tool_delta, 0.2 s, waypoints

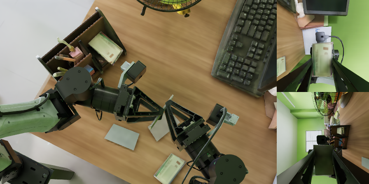R 72 736 160, -57 1 82, -1 100 -2, 46. L 41 736 152, 96 1 -26, 1 -100 0, 48. Camera 947, 0 97 26, 100 0 0

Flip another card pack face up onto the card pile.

R499501498500500500531 L499498498500500500494
